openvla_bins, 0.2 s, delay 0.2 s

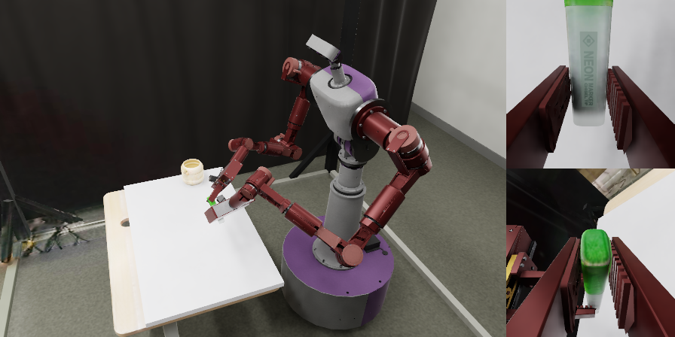R -159 117 1507, -46 74 -49, -38 34 86, 15. L -126 172 1486, -38 34 86, 80 -34 49, 23. Camera 1155, 0 -83 -56

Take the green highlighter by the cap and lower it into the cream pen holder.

128 128 128 128 128 128 13 128 128 128 128 128 128 46
